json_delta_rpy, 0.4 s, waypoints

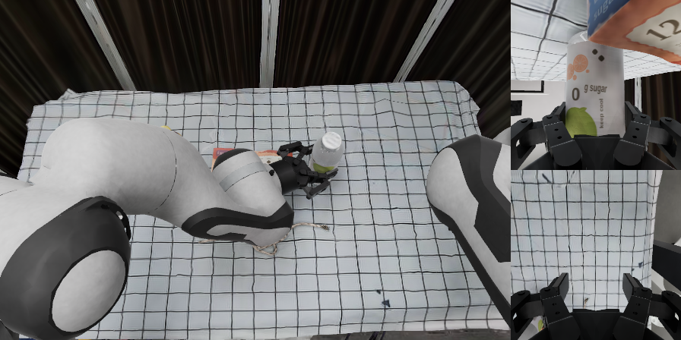R 411 -354 250, 0 0 -100, -100 -4 0, 63. L 572 -158 86, 51 -80 -31, 84 54 0, 61. Camera 194 -22 877, 40 3 -92, 4 -100 -1

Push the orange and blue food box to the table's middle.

{"right": {"position": {"x": -0.1, "y": -0.1, "z": 0.0}}, "left": {"position": {"x": 1.0, "y": 1.4, "z": -0.5}, "rotation": {"roll": 0.2, "pitch": 0.0, "yaw": 0.1}, "grip": 0.33}}
